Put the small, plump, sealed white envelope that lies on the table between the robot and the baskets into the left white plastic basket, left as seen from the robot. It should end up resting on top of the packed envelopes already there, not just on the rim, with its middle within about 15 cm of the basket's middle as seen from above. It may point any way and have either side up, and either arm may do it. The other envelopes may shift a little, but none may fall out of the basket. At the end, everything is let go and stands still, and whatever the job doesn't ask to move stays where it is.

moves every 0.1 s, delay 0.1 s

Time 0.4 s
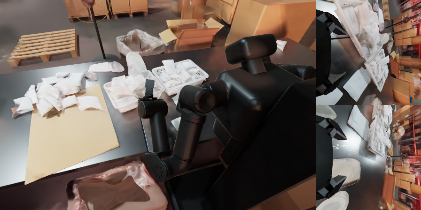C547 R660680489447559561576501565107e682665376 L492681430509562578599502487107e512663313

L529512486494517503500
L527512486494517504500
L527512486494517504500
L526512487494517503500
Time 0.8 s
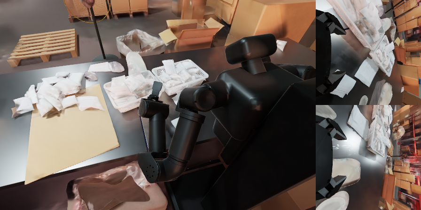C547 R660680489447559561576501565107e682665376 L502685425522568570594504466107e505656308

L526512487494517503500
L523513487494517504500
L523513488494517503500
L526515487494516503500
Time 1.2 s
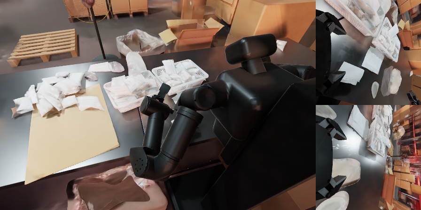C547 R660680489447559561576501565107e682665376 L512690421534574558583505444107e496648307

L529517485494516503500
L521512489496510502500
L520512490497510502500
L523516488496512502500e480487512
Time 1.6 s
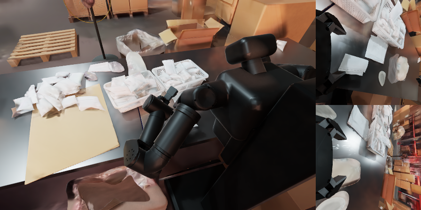C547 R660680489447559561576501565107e682665376 L522695416541579546571504429107e488643310

L520514489496511502500e482489513
L516513492497509502500
L515512494498509502500
L513511494498508501500
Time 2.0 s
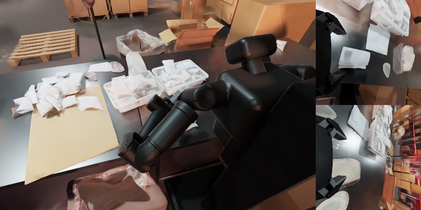C547 R660680489447559561576501565107e682665376 L529701412545582535560502420107e482640314

L510508496498506501500
L505505498499504501500
L504505498499503501500
L504506498499503501500
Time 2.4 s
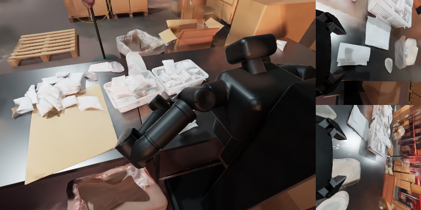C547 R660680489447559561576501565107e682665376 L533704410546583530553501415107e479640318

L504505498499504501500
L503504498499503501500
L503504498499503501500
L503504498499503501500
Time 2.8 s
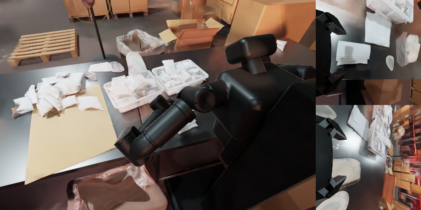C547 R660680489447559561576501565107e682665376 L535706410547584527549500413107e478640320

L503504499
L501502500
hold
hold
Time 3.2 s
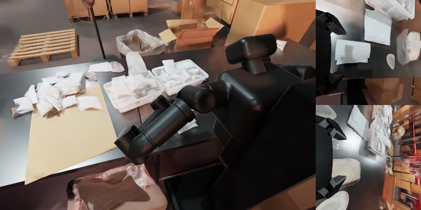C547 R660680489447559561576501565107e682665376 L536707409547585525547500412107e478640322

hold
L507512504500502500500
L515523509500504500500
L513516506499503499500
L512513506
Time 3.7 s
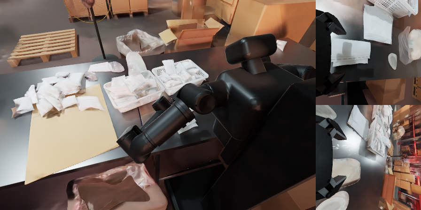C547 R660680489447559561576501565107e682665376 L539713411548585523544499410107e479645326

L512516507500502500500
L513517505
L510514505
L507508503
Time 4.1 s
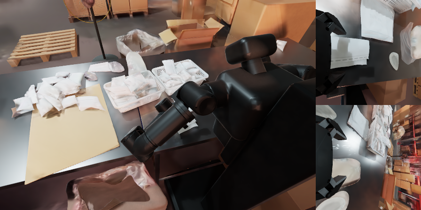C547 R660680489447559561576501565107e682665376 L543718413547585522543499410107e481650329

L506507502
L505507503
L505507502
L504505502
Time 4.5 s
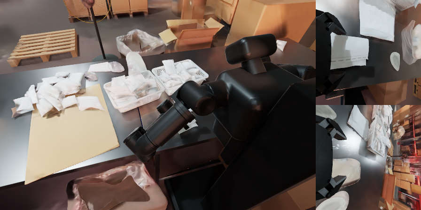C547 R660680489447559561576501565107e682665376 L545722414548585522543499410107e483653330

L504505502
L504504503
L504504503
L503504502
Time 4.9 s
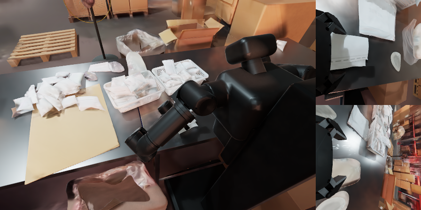C547 R660680489447559561576501565107e682665376 L546724415548585522543499410107e484654331

L502502501
hold
hold
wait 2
L501500501501501500460
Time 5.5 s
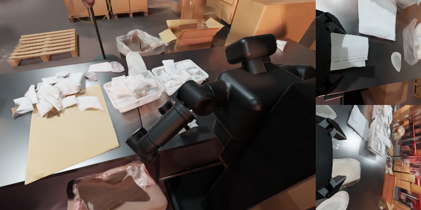C547 R660680489447559561576501565107e682665376 L547725415548585522543499410107e485655331

L500500501501501500460
L499501500500500500460
L499501500500500500460
L500501500500500500460
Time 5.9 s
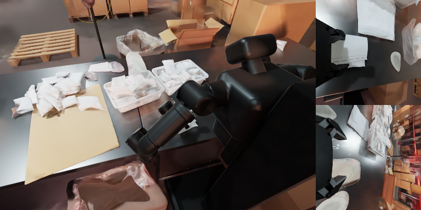C547 R660680489447559561576501565107e682665376 L547725415548585522542500409069e485655331

L500501499500500500460
L498487501500500500460
L496473502
L490462509501498499490
